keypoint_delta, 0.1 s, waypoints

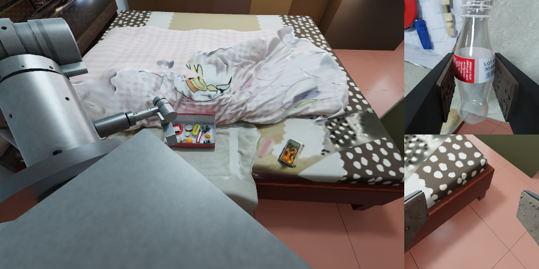R 778 642 186, 50 68 54, 73 0 -68, 78. L -160 798 568, 0 99 10, 38 9 -92, 29. Base. Head 42 53. Camera 914, 0 80 60, 100 0 0

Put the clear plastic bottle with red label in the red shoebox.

R500500500500500499500500500 L506495524498500508500501496 B500500500 E500500
